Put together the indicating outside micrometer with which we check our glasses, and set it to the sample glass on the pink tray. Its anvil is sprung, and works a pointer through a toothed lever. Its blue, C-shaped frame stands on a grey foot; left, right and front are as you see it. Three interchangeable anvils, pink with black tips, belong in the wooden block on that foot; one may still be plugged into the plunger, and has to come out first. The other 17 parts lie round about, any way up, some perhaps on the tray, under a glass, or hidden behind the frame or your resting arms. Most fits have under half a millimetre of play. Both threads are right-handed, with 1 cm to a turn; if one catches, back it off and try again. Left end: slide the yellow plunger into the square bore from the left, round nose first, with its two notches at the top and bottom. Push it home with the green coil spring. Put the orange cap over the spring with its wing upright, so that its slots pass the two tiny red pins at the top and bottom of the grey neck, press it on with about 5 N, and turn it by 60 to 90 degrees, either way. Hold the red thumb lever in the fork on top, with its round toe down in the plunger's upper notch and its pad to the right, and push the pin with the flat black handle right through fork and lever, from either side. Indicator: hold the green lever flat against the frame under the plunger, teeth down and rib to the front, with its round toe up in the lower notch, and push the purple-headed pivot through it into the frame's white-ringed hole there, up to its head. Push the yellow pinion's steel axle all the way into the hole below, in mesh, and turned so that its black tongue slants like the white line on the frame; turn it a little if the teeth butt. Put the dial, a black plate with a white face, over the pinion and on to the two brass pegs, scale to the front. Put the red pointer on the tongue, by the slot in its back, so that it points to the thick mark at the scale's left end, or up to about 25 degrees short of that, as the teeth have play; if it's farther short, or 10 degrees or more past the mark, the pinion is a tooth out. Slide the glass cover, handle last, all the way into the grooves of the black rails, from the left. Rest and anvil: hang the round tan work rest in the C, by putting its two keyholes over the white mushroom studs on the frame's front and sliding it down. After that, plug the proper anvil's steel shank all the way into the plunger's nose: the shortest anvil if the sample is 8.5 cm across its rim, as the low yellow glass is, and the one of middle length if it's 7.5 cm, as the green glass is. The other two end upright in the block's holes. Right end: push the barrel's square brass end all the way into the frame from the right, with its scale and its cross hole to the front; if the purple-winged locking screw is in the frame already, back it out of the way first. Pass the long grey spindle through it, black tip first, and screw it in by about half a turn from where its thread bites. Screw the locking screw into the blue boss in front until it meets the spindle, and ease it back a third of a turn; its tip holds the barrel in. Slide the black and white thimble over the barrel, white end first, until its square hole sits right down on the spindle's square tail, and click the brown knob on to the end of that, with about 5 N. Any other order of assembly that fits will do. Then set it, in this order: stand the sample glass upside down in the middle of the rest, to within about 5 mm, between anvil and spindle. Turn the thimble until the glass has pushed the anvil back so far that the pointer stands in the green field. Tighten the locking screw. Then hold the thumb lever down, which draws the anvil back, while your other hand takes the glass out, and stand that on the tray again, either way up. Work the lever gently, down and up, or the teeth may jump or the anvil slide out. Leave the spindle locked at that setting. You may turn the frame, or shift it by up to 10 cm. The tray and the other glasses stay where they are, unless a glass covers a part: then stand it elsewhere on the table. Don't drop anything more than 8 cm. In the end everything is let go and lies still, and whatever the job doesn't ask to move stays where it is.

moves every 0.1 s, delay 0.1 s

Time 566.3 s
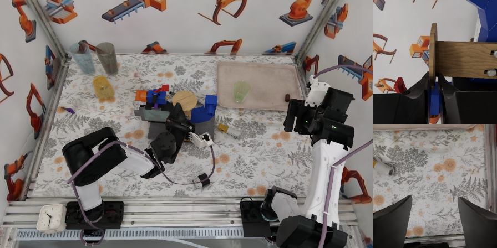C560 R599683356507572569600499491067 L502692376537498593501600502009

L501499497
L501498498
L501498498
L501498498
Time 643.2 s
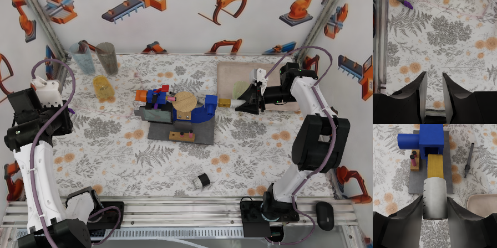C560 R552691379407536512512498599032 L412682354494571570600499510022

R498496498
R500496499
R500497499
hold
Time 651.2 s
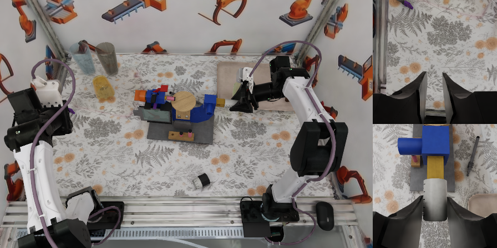C560 R547691379413548511511497599032 L412682354494571570600499510022

R501498500
R501498500
R501498500
R501498499
R501498499
R501498499
R501498499
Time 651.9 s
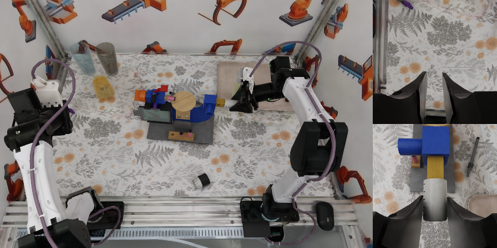C560 R547691379413547511511497599032 L412682354494571570600499510022

R501498499
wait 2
R500498499
R498498501
R496498502500500499490
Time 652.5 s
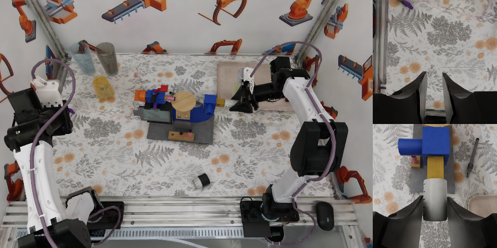C560 R547691379412547511511497599032 L412682354494571570600499510022

R494498502
R492498502
R489498501
R490498501
R491498501
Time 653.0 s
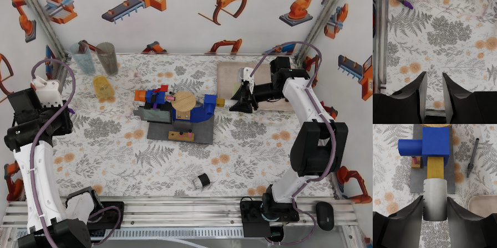C560 R547691379412546511511497599032 L412682354494571570600499510022

R491498502
R491498501
R491498501
R491498501
R491499501
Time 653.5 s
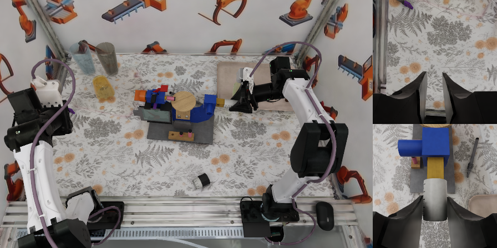C560 R546691379413547512512497599032 L412682354494571570600499510022

R493499501
R496500501
hold
R505501500
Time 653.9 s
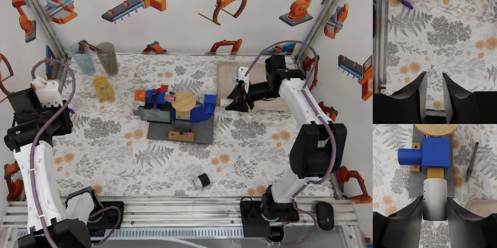C560 R543690379412547511510496599032 L412682354494571570600499510022

R505501500
R505501500
R505501500
R505501500
R504501499
R503501499
R503501499
R501501501
R498501503
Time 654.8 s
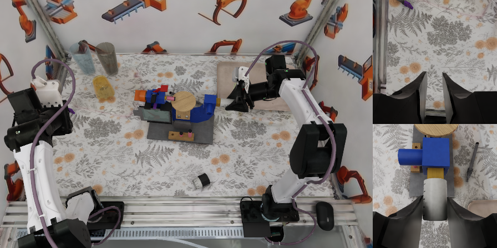C560 R543690379412547511510496599032 L412682354494571570600499510022

R494501503
R490501503
R491501504
R489501504
R487501504
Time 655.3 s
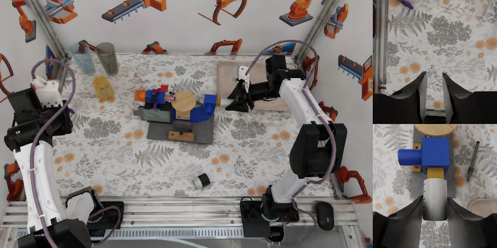C560 R543690379412547511511498599032 L412682354494571570600499510022

R485501504
R483501504
R480501503
R478501502
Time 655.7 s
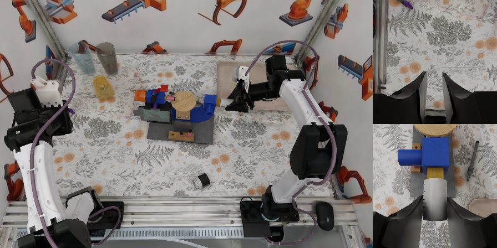C560 R543690379413547512512498599032 L412682354494571570600499510022

R478502503
R479501503500497501490
R479501503501497501490
R479501503501496501490
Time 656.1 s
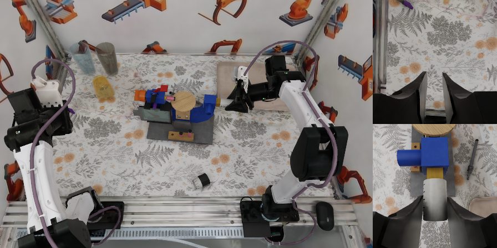C560 R543690379413548513514498599032 L412682354494571570600499510022

R479501503501496502490
R479501503501496502490
R479501503501496501490
R479501503501496502490
R479501503501496502490
R479501503501496502490
R479501503501496501490
R479501503501496502490
R479501503501496502490
R500500500500500500490
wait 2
R497500501
R497499499501498501490
R498499499502497502490
R500500499501497502490
R501501498500496502490
R500501500500496502490
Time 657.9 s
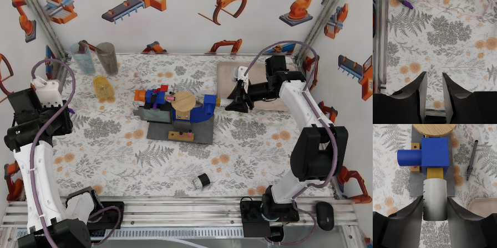C560 R543690379413548513513497599032 L412682354494571570600499510022

R500501501500496501490
R498500504499498500490
R497499506499499501490
R497499506
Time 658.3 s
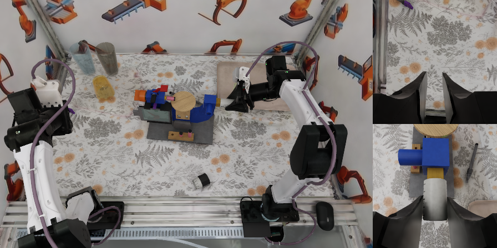C560 R543690379412546511511496599032 L412682354494571570600499510022

R498501505499501499490
R498503505498502497490
R496502504499501498490
R493501503500499499490
R493501503
